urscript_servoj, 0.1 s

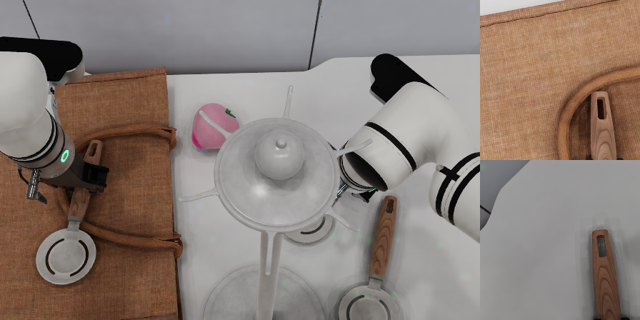R joints 76 123 -111 -18 32 51 87, 488 -89 20, 35 -3 -94, -67 -71 -23, 21. L joints -74 -90 14 -28 -143 41 183, 486 249 47, 21 -2 -98, -17 -99 -1, 23. Camera 112 71 774, 48 -3 -88, -7 -100 0
servoj([1.3207, 2.1414, -1.9452, -0.3223, 0.5548, 0.8961, 1.5167]) # right
rq_move(170) # right
servoj([-1.2975, -1.5666, 0.2379, -0.4965, -2.4974, 0.7083, 3.1897]) # left
rq_move(160) # left

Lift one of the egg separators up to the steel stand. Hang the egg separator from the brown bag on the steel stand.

servoj([1.3167, 2.1393, -1.9540, -0.3310, 0.5612, 0.8981, 1.5177]) # right
rq_move(255) # right
rq_move(255) # left
